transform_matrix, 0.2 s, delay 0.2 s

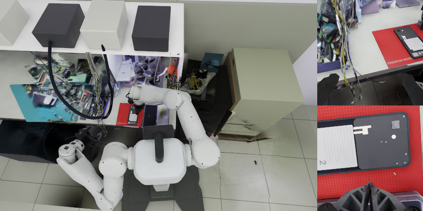R 437 134 40, 2 9 -100, 97 -26 0, 1. L 260 410 154, 76 -30 -58, -38 -92 -2, 82. Camera -175 -7 1257, 47 0 -88, -5 -100 -2
right matrix: 0.258 0.966 0.024 0.437 0.962 -0.259 0.088 0.134 0.091 0.000 -0.996 0.040; gripper: 0.001
left matrix: 0.531 -0.380 0.758 0.260 -0.234 -0.925 -0.300 0.410 0.815 -0.018 -0.580 0.154; gripper: 0.082

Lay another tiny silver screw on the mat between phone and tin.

right matrix: 0.257 0.966 0.022 0.436 0.962 -0.258 0.086 0.133 0.089 -0.001 -0.996 0.030; gripper: 0.000
